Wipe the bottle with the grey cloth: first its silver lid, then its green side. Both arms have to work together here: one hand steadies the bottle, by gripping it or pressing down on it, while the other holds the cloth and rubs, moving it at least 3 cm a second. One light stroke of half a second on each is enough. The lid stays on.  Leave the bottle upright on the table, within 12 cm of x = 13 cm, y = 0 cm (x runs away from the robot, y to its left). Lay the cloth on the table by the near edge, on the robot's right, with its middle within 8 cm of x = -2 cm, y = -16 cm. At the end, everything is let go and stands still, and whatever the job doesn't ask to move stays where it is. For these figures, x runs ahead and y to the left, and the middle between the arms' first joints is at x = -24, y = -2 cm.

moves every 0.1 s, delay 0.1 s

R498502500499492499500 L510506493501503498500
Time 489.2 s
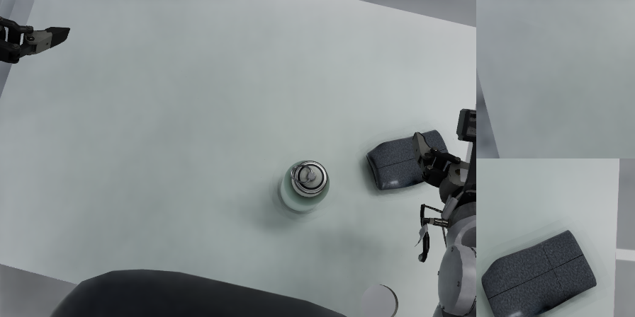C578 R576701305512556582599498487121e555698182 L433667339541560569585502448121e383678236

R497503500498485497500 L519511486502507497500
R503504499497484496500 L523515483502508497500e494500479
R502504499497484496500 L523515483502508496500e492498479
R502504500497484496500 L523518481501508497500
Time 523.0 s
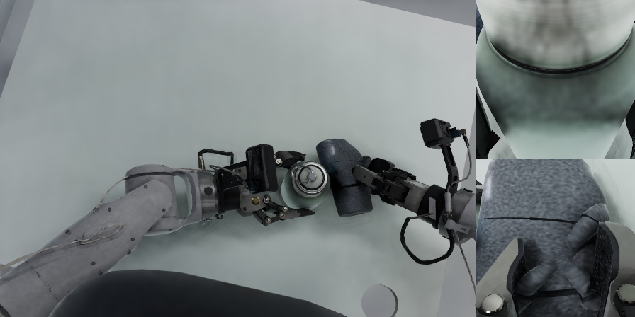C578 R545732297426546548559579515038e610650209 L528731291598518513513500401077e412693233

R503499482
R516498487500501498490e505497482
R530497491500502496490e506494480
R537496496500503494490
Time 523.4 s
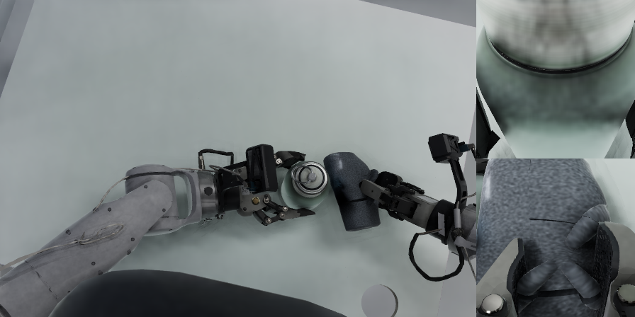C578 R551731292427548549561578515038e612647203 L528731291598518513513500401077e412693233

R531496487501505489490 L500500500500500500514
R524494476502507485490 L500500500500500500506
R504495468502506488490 L500500500500500500522
R490497468501505490490 L500500500500500500516
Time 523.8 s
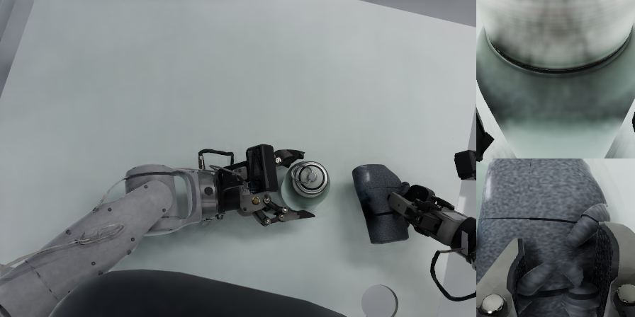C578 R559730284441558555575565512038e614642192 L528731291598518513513500401089e411693233

R483499468500504491490 L500500500500500500510
R483500468501505491490 L492498499
R481501467500505491490 L485496498
R481501467500504491490 L481497499
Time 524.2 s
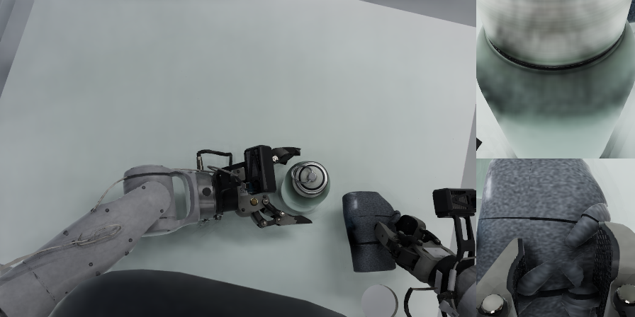C578 R552730272454565560584553507038e615638183 L526730290598518512513500401099e409692232

R481503469500504491490 L479494499500500500507
R481508468500504491490 L477492498500500500507
R484507475500503494490 L482494499
R490513484499502497490 L479489498500499500507
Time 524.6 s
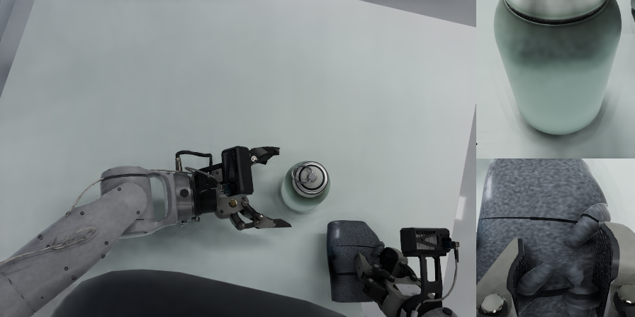C578 R545731262466569563591542503038e614638180 L518728289598518512512501401105e402690229

R496517492499501497490 L476484498500500500507
R499518494499500497490 L476486499
R500511497 L486492500
R501505498 L490492499500499500509
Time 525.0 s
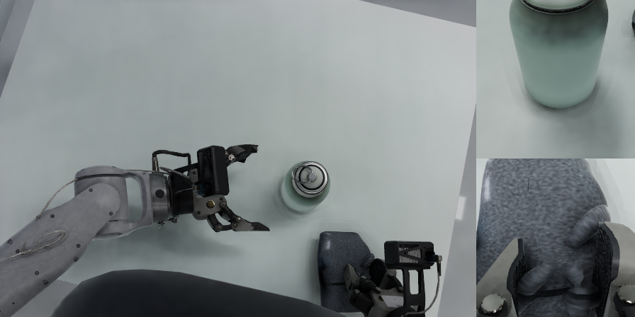C578 R544737260468570564592540502038e614641183 L510723289598518512512501401112e395688227

R502502499 L490490499500500500509
R502502499 L489490500500500500505
R502502499 L490492500
R502502499 L492494499
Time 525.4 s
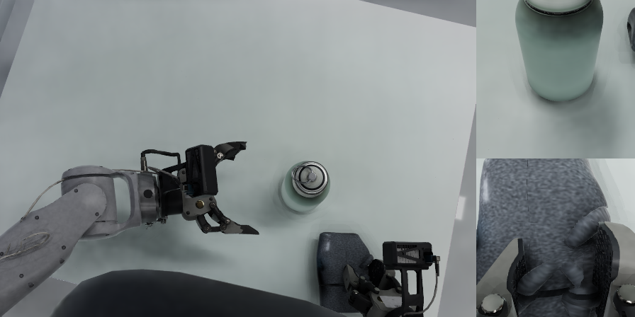C578 R544737260468570564592540502038e614641183 L507719288598518512513501401120e392686226

R502502499 L494495500
R502501499 L495495500e492495503
L495495500e491494504
L495496500
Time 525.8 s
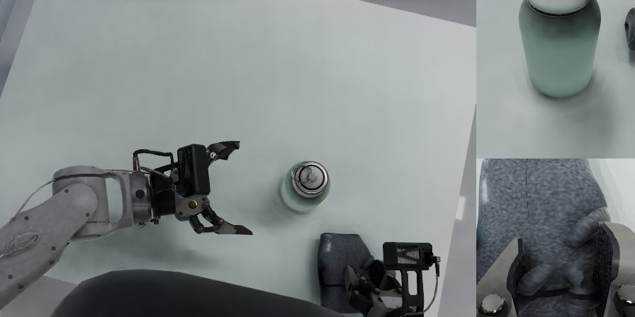C578 R544737260468571563592539502038e614641183 L504717288598518513513500401120e389684226

L496495500
L497497500
L498499501
hold
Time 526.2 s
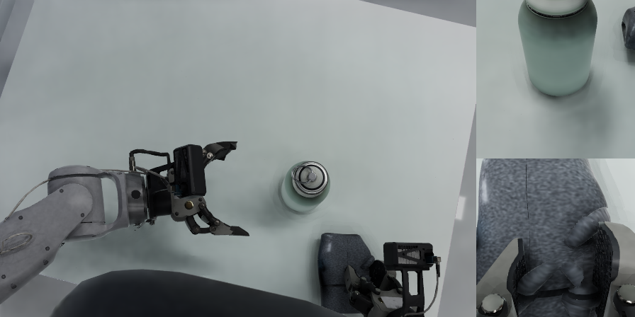C578 R544737260469571563592539502038e614641183 L504716287598518512512500401120e388683226

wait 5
R499500500500500500514
hold
hold
R500500500500500500490
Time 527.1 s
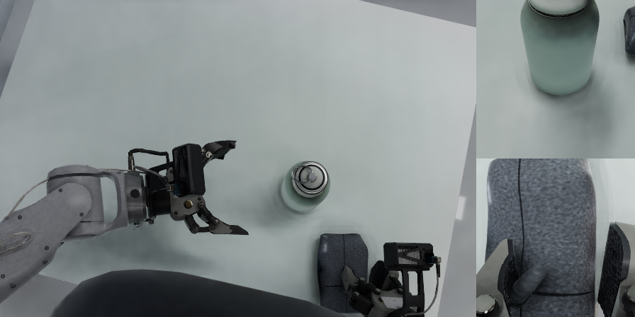C578 R544737259469571563592539502050e614641183 L503716288598518513513501401120e388683226

R500500500500500500489
R500500500500500500493
hold
hold
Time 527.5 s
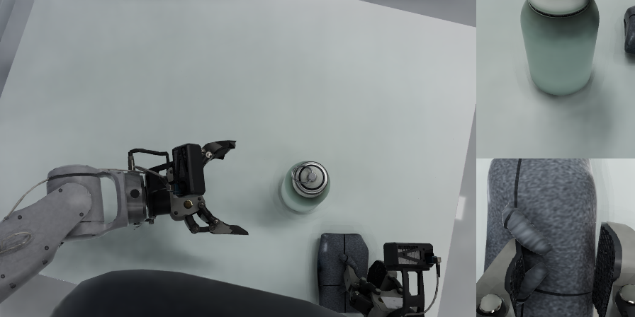C578 R544737259469571563592539502040e614641183 L503716288598518513513501401120e388683226

hold
R500499500500500500513
R500498500500500500513
R502496500500501500524
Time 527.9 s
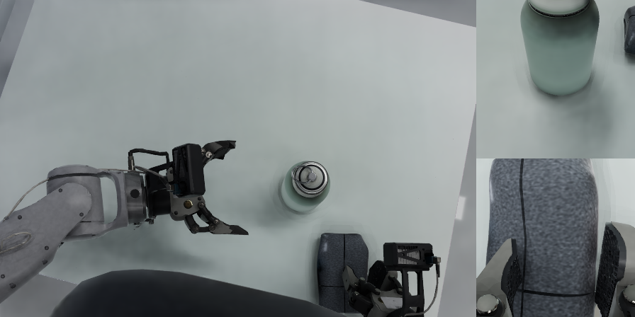C578 R544737259468571563592539502051e614640182 L503716288598518513513501401120e388683226

R504494501500501500518
R509485503502501500534
R514476505505502500526
R516472509509504499540
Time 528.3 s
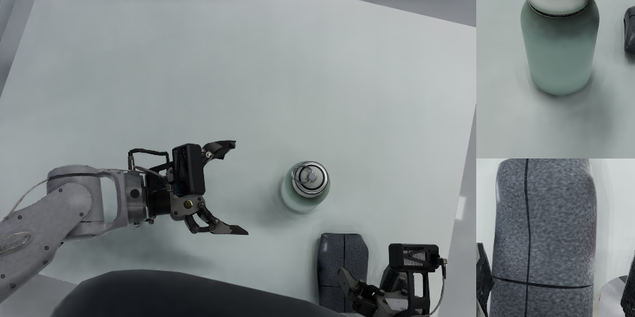C578 R546732260469569566592540502091e614638179 L503716288598518513513501401120e388683226

R516472511512505499530
R509483506507503500518
R504496500
hold
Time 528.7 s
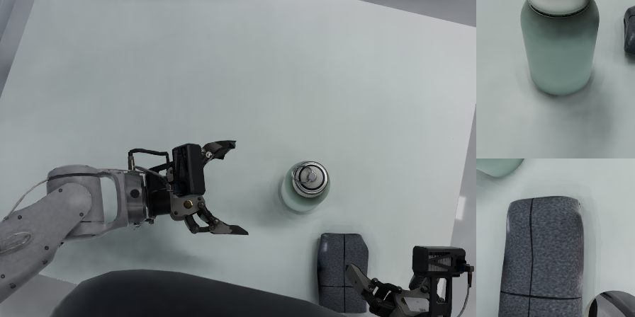C578 R550724262473562574592539502120e614634174 L503716288598518513513501401120e388683226

hold
hold
hold
hold
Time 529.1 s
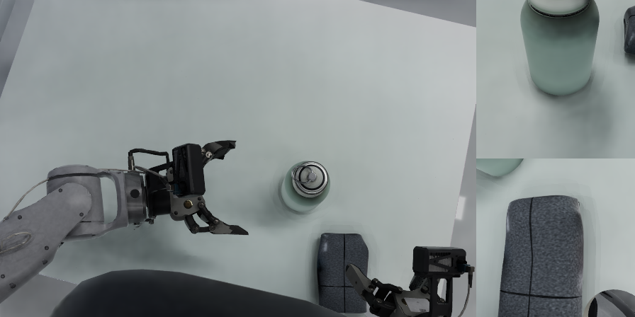C578 R550724262472562573592539502120e614634174 L503716288598518513513501401120e388683226

hold
hold
hold
hold
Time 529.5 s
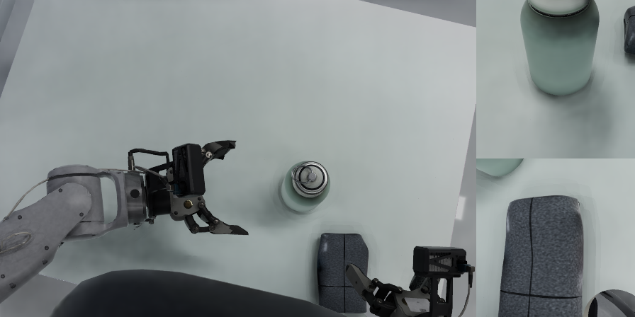C578 R550724262472562573592539502120e614634174 L503716288598518513513501401120e388683226

hold
hold
hold
hold
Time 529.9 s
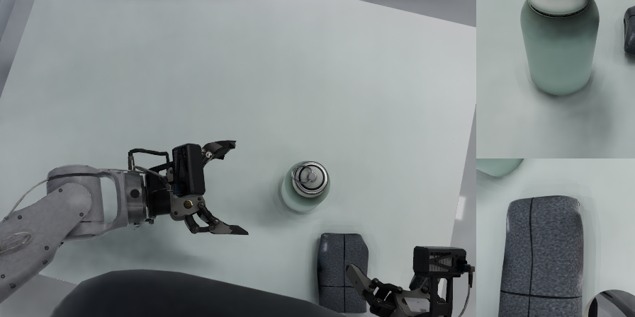C578 R550724262472562573592539502120e614634174 L503716288598518513513501401120e388683226

done
